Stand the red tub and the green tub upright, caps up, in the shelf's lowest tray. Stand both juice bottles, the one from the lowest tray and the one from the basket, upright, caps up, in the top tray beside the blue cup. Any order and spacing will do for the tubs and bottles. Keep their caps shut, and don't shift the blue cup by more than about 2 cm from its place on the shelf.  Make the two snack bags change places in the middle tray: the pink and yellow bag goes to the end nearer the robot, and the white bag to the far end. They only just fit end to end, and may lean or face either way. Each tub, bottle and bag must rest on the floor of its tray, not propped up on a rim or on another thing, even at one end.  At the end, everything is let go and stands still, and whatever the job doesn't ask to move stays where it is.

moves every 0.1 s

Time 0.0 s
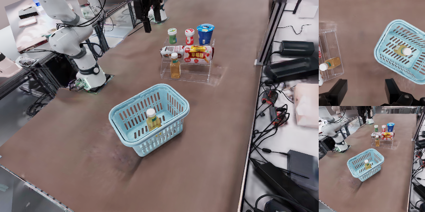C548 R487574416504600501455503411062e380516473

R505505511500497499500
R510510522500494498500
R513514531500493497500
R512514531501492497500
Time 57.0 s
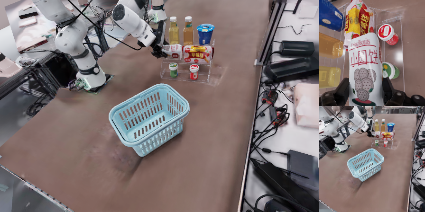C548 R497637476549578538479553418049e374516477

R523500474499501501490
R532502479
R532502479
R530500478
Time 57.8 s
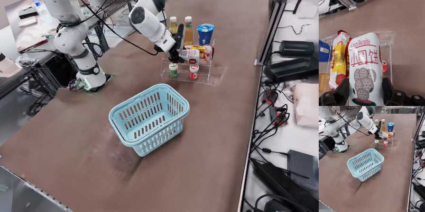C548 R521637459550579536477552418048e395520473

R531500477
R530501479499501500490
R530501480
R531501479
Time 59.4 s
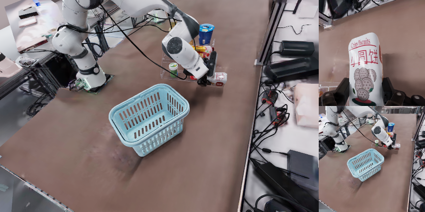C548 R553663438551579534474552418048e430546461

R503514498
R503518499
R503514499
R503509499
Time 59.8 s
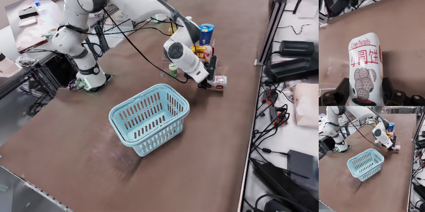C548 R554668438551579534474552418048e432549460

R501507499
R501509498
R502509499
R502508499
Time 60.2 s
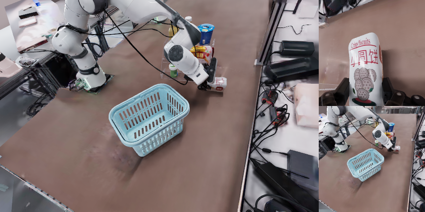C548 R554671438551579534474552418048e433551460

R501509499
R501507499
R501503499499500500514
R501502499499500500515
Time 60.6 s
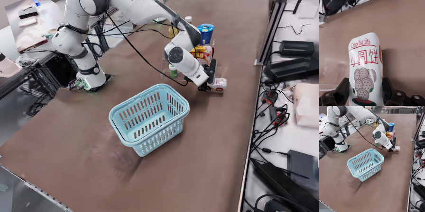C548 R554672438551579534474552418050e433552459

R500502499499500500515
R500502499500501501510
R500502499
R500502499
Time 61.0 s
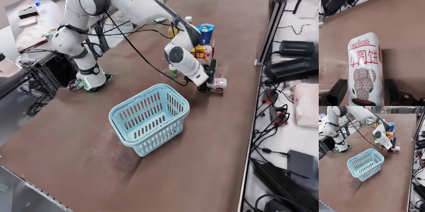C548 R554673437551579534473552418062e433552459

hold
hold
hold
hold
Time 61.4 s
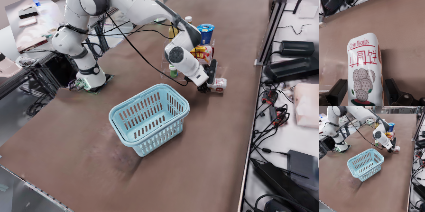C548 R554673437551580533473551418062e433552459

hold
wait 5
R492489496
R485478491
R485463496500499500500
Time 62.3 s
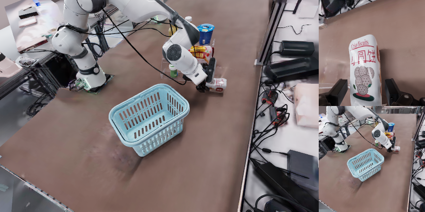C548 R551667435551580533473551418062e431548460

R490458503499499500500
R505458519497499501460
R514459529497500502460
R521457533496500502460
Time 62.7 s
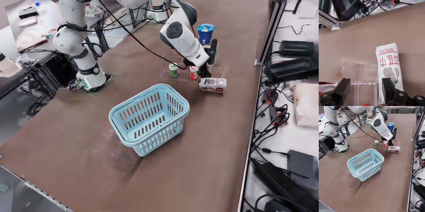C548 R554649443550581531474548416049e425540465

R520457529496500502460
R516466526497500502460
R513476527499499502462
R511490529499500501469
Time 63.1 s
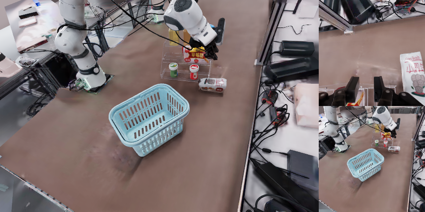C548 R561636455548583529473545415020e424537472

R510496531499500501476
R509502533499500500483
R508504528500500500491
R506504517
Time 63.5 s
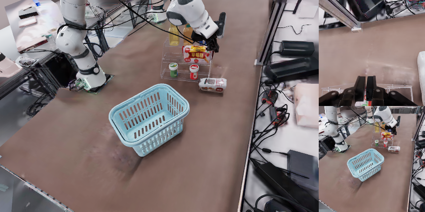C548 R565636468547584528473544414000e425538476

R504506512
R503509511
R502511511
R502508509
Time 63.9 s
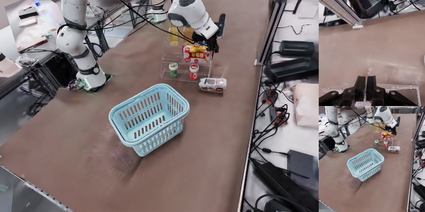C548 R566640472547584528473544414000e427540477

R501504505
R500503503
R500506503
R500507504
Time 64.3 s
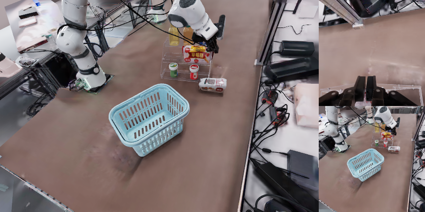C548 R566642474547584528473544414000e427540478

R500507504
R500506503
R500503502
hold
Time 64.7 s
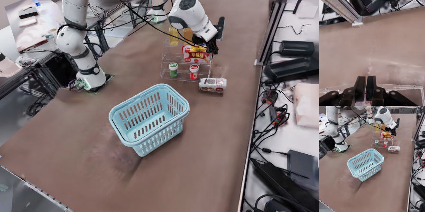C548 R566644475547584528473544414000e428541478

hold
hold
R493499503
R486499504
R477500507
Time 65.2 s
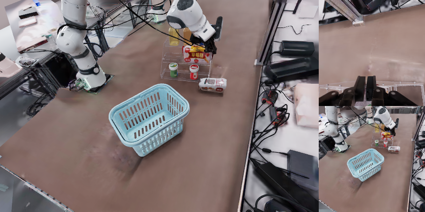C548 R563644476547584528473544414000e426539478

R473500508
R468501510
R465500510
R464500510
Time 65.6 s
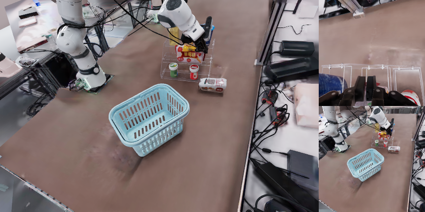C548 R551644480547584528473544414000e418532479

R465500510
R466501510
R466501510
R472500509
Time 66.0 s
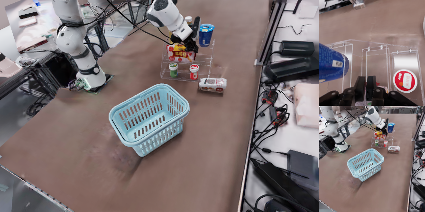C548 R538644484547584528473544414000e409526479

R477500507
R484500505
R486501504
R490501503
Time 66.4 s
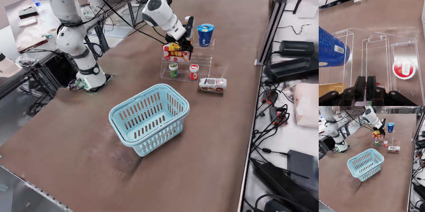C548 R532644485547583528473544414000e404524480

R492501502
R497497499
R500494497
R503483490
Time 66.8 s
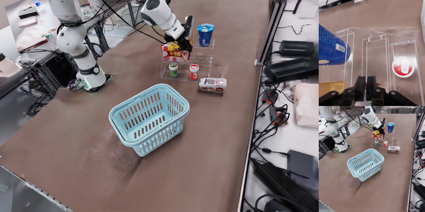C548 R531642485548583528473544414000e403523480

R504475485
R502481489
R499495498
R499505503
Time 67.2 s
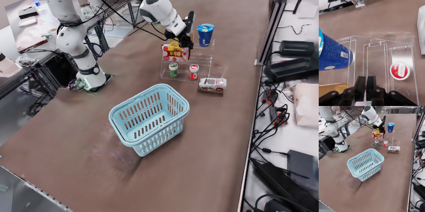C548 R532636481547583529473544414000e400522479

R500502501
hold
hold
hold
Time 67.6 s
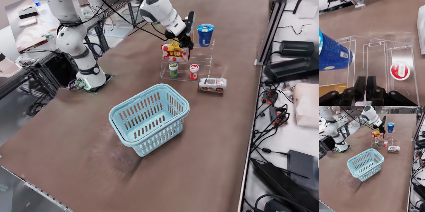C548 R532636482547583528473544414000e400522479

hold
hold
R504501487501500500540
R508502475501500499540
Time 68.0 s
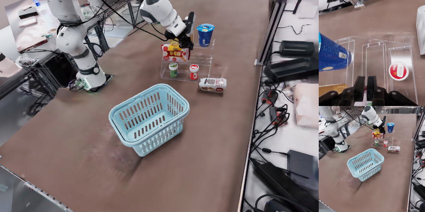C548 R532636481547583528473544414002e400522479

R512504465502500499540
R513505467503500499540
R514504469503500499540
R514503468502499499540
